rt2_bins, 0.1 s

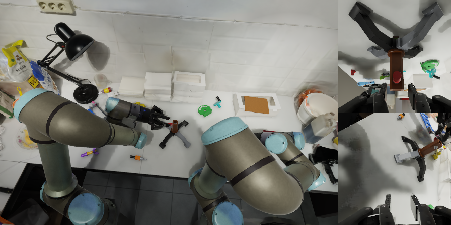R 381 -342 119, 29 70 -65, 68 33 65, 34. L 454 -12 149, 8 -87 -49, 100 9 0, 38. Camera -96 -38 1053, 56 2 -83, 6 -100 2

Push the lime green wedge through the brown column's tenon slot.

0 128 128 128 128 128 128 157 128 128 128 128 128 128 145
